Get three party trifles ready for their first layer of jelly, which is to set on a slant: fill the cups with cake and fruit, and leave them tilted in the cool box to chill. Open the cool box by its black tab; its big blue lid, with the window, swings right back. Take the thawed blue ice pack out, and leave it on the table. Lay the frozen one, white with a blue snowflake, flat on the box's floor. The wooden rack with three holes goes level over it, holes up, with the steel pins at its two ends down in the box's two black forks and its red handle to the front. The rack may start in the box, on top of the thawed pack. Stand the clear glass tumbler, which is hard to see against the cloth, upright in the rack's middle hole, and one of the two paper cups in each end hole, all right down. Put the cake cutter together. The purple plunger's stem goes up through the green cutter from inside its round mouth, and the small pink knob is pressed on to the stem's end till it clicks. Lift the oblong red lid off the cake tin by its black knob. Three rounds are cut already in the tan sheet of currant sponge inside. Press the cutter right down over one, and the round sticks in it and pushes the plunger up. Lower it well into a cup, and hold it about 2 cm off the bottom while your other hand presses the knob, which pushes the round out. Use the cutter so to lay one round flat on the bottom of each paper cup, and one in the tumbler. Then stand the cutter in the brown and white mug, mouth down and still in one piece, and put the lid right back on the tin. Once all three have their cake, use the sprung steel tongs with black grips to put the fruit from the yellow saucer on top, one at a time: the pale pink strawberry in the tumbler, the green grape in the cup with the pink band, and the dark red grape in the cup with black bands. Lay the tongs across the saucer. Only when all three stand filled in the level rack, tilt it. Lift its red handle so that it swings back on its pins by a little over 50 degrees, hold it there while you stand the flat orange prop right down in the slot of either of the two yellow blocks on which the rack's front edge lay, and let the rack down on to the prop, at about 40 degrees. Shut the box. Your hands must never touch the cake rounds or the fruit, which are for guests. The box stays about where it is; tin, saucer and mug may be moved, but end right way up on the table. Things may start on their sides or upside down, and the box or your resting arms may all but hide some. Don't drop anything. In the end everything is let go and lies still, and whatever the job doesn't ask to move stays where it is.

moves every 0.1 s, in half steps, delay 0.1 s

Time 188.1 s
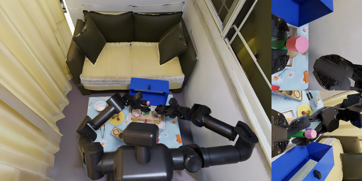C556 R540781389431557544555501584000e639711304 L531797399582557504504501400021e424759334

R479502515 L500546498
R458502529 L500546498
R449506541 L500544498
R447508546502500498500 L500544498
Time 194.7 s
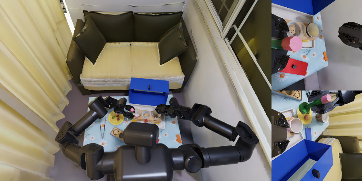C556 R541780389431557545554500584000e639712302 L494793380575565495487506401021e397750316

L397574447490492495490
L403584451490488493490
L409586454493486491490
L427580461493486491490
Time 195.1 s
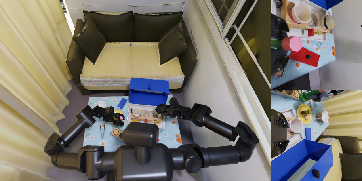C556 R541780389431557545554500584000e639712302 L477806372579562496493503400021e388747302

L440572468494488494490
L460552477496492496490
L469538484496492498490
L486516493e503510486
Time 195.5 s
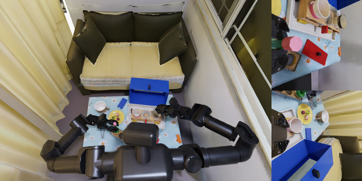C556 R541780389431557545554500584000e639712302 L467818366581558500500500400021e386746294

L494506496e503510490
hold
hold
hold
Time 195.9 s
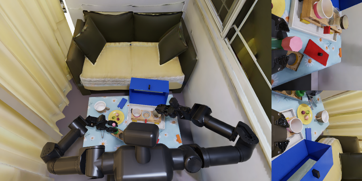C556 R541780389431557545554500584000e639712302 L465819366581558501502500400021e386747293

hold
L500504498
L500510498
L500512498502500498490
L500514496
L500516494
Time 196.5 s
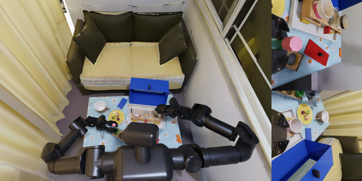C556 R541780389431557545554500584000e639712302 L465821365582557502501501400021e386748293

L500510496
L500504498
hold
hold
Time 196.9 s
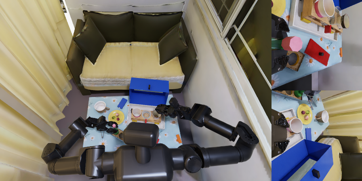C556 R541780389431557545554500584000e639712302 L466822365582557502502501400021e387749292

hold
L498506498
L498508496
L498508496
L500506498
L500506500
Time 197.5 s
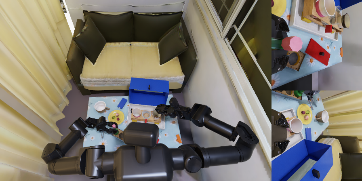C556 R541780389431557545554500584000e639712302 L465823365582557502502501400021e387749292

L500506498
L500506498
L500508498
L498512498
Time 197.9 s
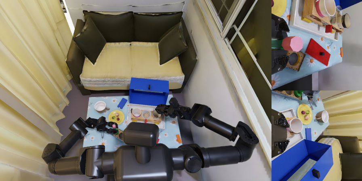C556 R541780389431557545554500584000e639712302 L466824365582557502502501400021e387750292

L498514498
L500516498
L500516498
L500514498
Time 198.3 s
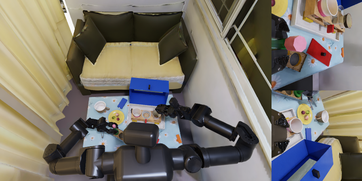C556 R541780389431557545554500584000e639712302 L465826365582557502502501400021e388751292

L498514498
L500510498
L498510498
L500500500
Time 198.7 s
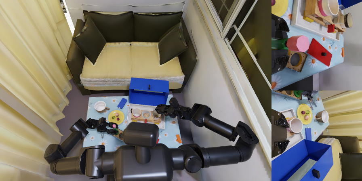C556 R541780389431557545554500584000e639712302 L466827365582557502501501400021e389752292

L500500500500500500490
hold
hold
hold
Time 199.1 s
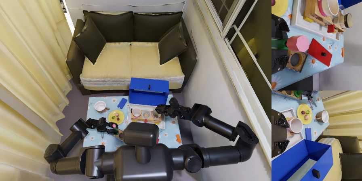C556 R541780389431557545554500584000e639711303 L466827365582557502501501400020e388751292

hold
R480496503 L500476500
R460490505 L500452500
R434494503 L506428506
R423500505498500500500 L511424511
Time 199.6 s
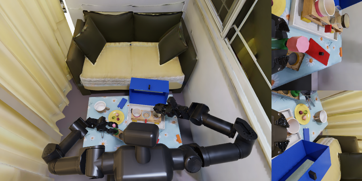C556 R534778391431556546555500583000e636707310 L466820364582557501502500400021e386748293

R428510501 L536410533502496498490
R442518504 L556400552502494498490
R460520505 L576396565502494498490
R473516508 L583402574502494496490
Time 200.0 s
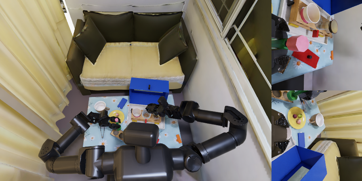C556 R521780391431557544554501584000e631701323 L476803372582557504506498400020e387747298

R489510507 L593416579e553554574
R500506506 L596430583e570556589
R505504508 L602452583
R504504506 L598474585504502502490
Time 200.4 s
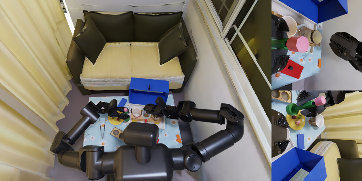C556 R519780391431557544554501584000e628701327 L492792385583555505507499400020e396754310

R504502506 L583502568
R504502506 L568512557502504504490
R504502506 L545520539
R504502506 L536514529
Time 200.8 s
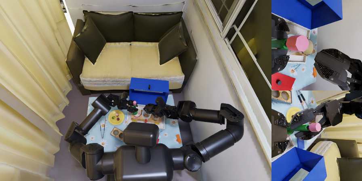C556 R519781391431557544554501584000e628701327 L508793399582557504505500400021e410758325

R504502506 L515506515
R504504506 L506498506
R502502504 L500496504
L498496504
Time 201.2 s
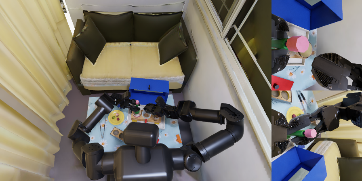C556 R519781391431557545555501584000e628700327 L510795400582557504505499400021e414759328

L500496504
L500496504
L500496502
L500496502
L500496502
L500496502
L500496502
L500496502
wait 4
L500516504
L500532506
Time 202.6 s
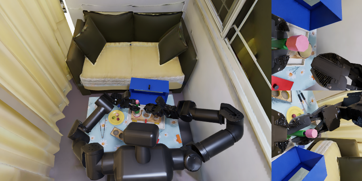C556 R519781392431557545555501584000e628700327 L510795401582557504505501400021e414759328

L500546502
L500550496
R479504515 L500550494
R458508529 L500550494
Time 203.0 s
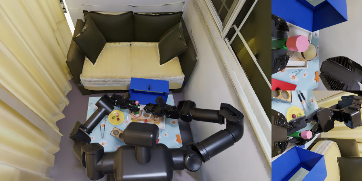C556 R518781393431557545555501583000e626700330 L510803402582557505505501400021e415761327

R443510538 L502550494
R441512542 L502548496
R449520537 L502544496
R462528529 L500542496
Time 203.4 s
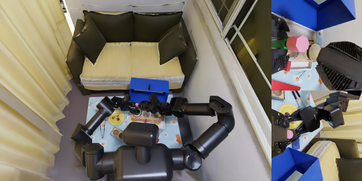C556 R506783400431557545555500584000e617700340 L510811402582557505505501400021e417763326

R483536515 L500526494
R494536506 L500514494
R502524500 L500504496
R502512498 L500504496
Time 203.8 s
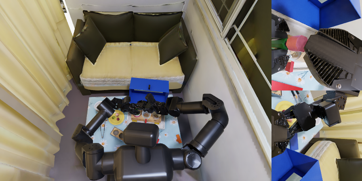C556 R504789402431557545555501584000e612702345 L510814402582557505505500400021e418764326

L502504496
L502504496
L500504496
L500504496
L500504496
L502504496
L502504496
L500504496
L500504496
L500504496
L502504498
L500502498
hold
R500508500
R500516500
R502520498
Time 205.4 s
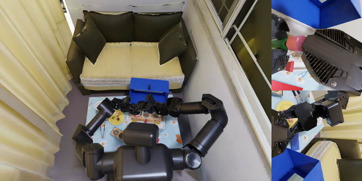C556 R504791402431557545555500584000e612703346 L510814402582557504505500400021e418764326

R502512498
R502514498
R500514500
R500516500
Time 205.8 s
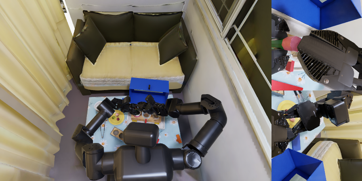C556 R504793402431557545555500584000e612704346 L510814402582557504505500400021e418764326

R500514500
R500508500
hold
hold
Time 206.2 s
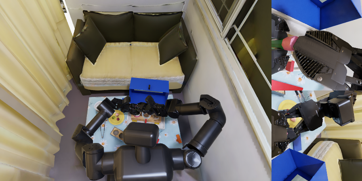C556 R504795402431557545555501584000e612705346 L510814402582557504505500400021e418764326

hold
R504478498
R506454496
R530442476
R549446457
R558460452 L502480500
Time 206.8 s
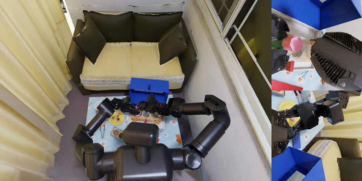C556 R509788400432557545555500583000e616702341 L510814402582557504505500400021e418763326

R549464453 L502458500
R535474464 L500434504
R524480474 L498426506
R507486482 L498430504
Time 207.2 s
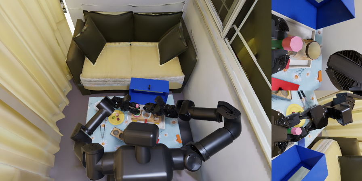C556 R520783393432557545555500583000e627700329 L511804401582557504505499400021e416761327

R499492490 L498436504
R495494492 L498450504
R495496492 L500460506502500498490
R495496492 L500480504e502502500
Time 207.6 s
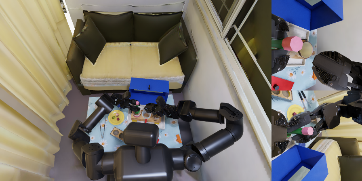C556 R520782393432557545555500583000e628700327 L511794401582557504505500400021e414759328

R494496494 L498492504
R494496494
R494496494
R494496494
